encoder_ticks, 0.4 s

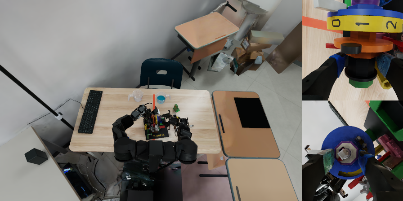R joints 41 9 19 2 69 9 -71, 343 -47 87, 31 88 -35, -64 -7 -76, 33. L joints -51 -18 72 58 -42 -38 50, 331 25 92, 6 -33 -94, -98 -20 1, 44. Camera -172 31 1268, 50 0 -87, 3 -100 2
2518,2149,2267,2070,2829,2146,1236,33,1465,1845,2867,2711,1567,1620,2621,44

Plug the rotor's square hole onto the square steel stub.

2507,2145,2264,2096,2830,2134,1235,43,1466,1845,2867,2712,1567,1623,2620,0
